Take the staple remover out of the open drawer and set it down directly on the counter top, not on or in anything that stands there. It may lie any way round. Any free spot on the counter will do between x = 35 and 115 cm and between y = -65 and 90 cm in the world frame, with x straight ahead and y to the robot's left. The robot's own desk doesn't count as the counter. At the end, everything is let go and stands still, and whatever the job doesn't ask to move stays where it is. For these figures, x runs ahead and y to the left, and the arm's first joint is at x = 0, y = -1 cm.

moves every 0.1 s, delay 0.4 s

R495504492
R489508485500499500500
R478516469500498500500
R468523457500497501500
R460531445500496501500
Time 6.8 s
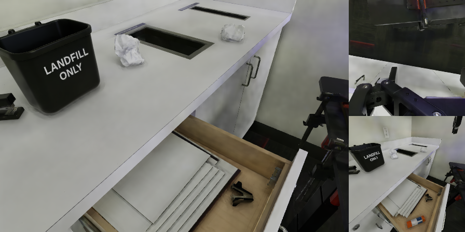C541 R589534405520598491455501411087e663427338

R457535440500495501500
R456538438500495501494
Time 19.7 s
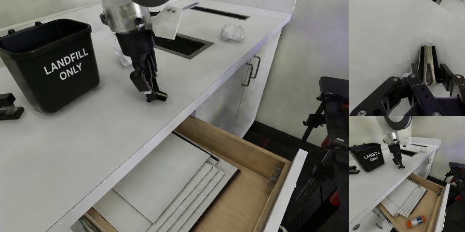C541 R485584371521598497487500401040e578466356

R501455498500500501516
R508440496500500500507
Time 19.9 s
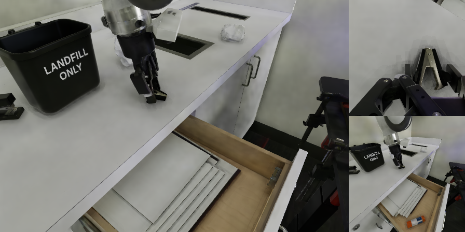C541 R485585371522598497487500401058e578466356

R515431493
R519438492
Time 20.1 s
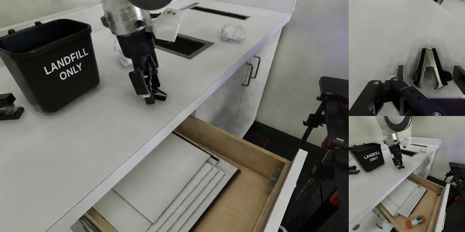C541 R485584371521598497487500401075e578466356

R522449490
R522469491
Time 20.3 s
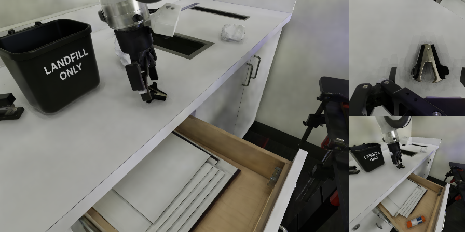C541 R484580371521598498487500401087e579464356

R519483492
R516491493
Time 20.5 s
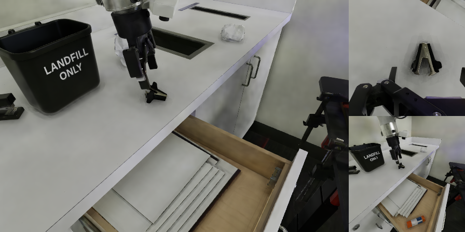C541 R484571371520598498488501401087e581461355

R514493493
R512492493
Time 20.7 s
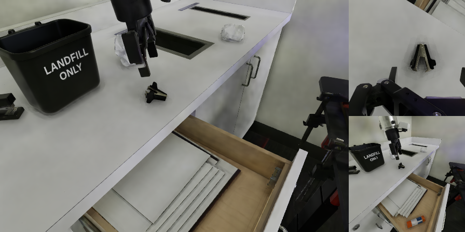C541 R485564371520598499488501401087e583457355

R511491494
R509491494
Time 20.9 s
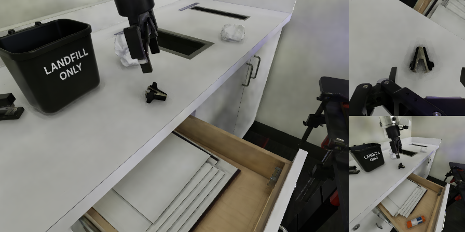C541 R486563370520598499488501401087e585456354

R507492495
R504495496
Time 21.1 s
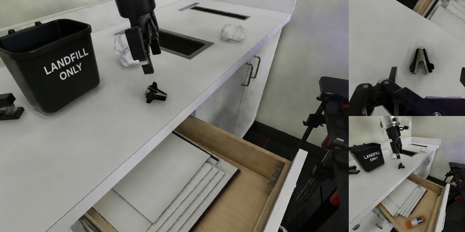C541 R487563370521598499488501401087e585455354

R502499497
R500502498
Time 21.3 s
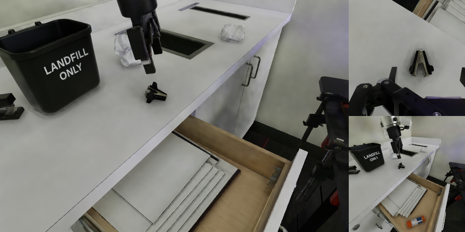C541 R488563370521598499488501401087e586454354

R499503499
R498502500
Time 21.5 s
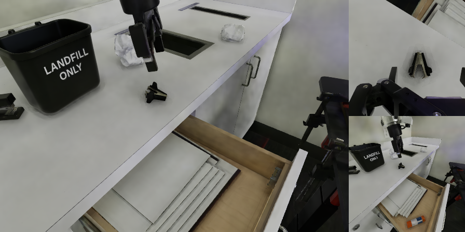C541 R489561369521598499488501401087e587453354

R497502501
R496501501
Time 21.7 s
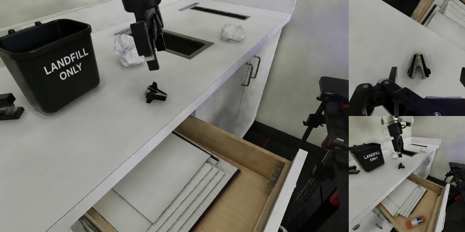C541 R490560369521598499488501401087e587452354

R496501501
R496501500
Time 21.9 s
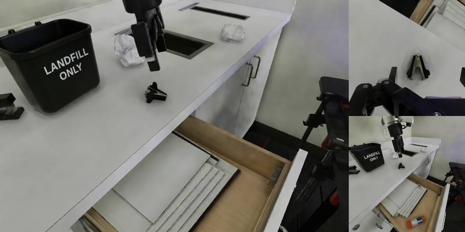C541 R490561369521598498488501401087e587452354

R496501500
R496501500
